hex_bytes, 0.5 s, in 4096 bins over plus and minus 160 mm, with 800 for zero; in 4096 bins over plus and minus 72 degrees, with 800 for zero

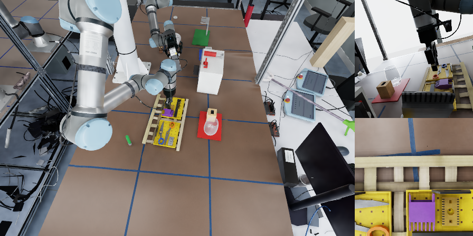R -35 899 730, 0 100 0, 19 0 98, 56. L -5 822 1094, 17 26 -95, -96 28 -9, 43. Camera 1014, 1 82 57, 100 -1 0

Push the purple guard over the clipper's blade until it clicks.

88E7FBABC7F28038044DE800800800800800800F7A
